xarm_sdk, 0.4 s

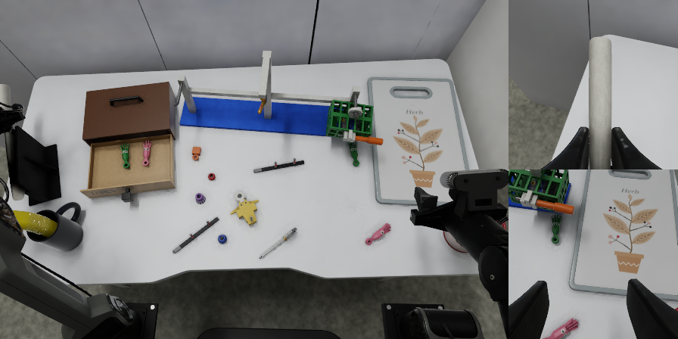R 222 -304 221, 74 5 -67, 6 -100 0, 55. L 445 610 151, 68 22 -70, 30 -95 -1, 16. Camera 3 -5 844, 40 4 -92, 0 -100 -4
right.set_servo_cartesian([221.9, -304.4, 220.8, -179.8, -48.1, 3.6])
right.set_gripper_position(472)
left.set_servo_cartesian([445.0, 610.0, 150.8, -179.5, -45.4, 17.0])
left.set_gripper_position(134)

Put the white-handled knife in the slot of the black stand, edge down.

right.set_servo_cartesian([223.1, -304.4, 222.7, -179.6, -48.5, 3.3])
right.set_gripper_position(478)
left.set_servo_cartesian([445.7, 610.0, 138.6, -179.7, -45.2, 17.3])
left.set_gripper_position(0)
